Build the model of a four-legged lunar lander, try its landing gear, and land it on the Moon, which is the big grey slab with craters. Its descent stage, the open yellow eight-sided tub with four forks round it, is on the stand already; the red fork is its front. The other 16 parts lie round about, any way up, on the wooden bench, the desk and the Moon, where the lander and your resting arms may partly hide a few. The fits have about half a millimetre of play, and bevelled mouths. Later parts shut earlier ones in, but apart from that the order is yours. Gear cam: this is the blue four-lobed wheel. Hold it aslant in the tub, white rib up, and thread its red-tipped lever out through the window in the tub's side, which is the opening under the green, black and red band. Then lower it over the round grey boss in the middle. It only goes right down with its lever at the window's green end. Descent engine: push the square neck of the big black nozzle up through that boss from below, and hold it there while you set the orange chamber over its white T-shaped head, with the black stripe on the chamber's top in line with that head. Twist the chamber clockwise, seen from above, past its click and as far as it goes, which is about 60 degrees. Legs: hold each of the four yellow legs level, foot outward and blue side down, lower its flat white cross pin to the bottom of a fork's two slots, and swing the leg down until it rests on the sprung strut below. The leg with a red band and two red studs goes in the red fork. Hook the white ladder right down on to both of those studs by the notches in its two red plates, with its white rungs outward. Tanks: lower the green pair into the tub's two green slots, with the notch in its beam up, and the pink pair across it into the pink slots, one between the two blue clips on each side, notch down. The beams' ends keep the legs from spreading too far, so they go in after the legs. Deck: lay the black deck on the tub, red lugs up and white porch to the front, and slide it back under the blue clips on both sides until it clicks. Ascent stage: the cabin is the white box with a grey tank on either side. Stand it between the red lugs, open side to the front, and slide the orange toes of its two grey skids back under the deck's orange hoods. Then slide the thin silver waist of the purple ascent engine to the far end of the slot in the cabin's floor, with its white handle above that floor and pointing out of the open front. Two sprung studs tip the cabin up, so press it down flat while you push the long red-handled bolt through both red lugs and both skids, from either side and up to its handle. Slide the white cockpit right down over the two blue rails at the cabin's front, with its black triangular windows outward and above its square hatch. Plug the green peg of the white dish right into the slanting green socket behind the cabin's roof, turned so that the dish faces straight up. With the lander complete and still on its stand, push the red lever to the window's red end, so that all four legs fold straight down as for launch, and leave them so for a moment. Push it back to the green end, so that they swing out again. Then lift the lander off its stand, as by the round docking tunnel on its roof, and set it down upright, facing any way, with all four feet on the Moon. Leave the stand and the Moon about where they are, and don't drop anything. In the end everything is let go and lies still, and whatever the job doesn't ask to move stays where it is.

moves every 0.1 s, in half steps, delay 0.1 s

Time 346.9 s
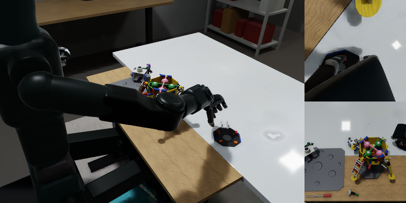C536 R567673452521597509526485595039e512607387 L408620505593487464535493593016e312627459

R512484479486486493500
R509484489490490495500
R505498490492492497500
R502504494494494498500
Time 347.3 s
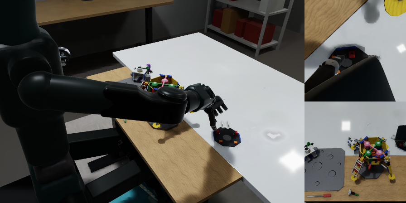C536 R568673447524597501517494598039e513602387 L408620505593487464535493593016e312627459

R505506492494496498500e503480512
R502508494496494500500e503476514
R510498499496496496500
R510490507
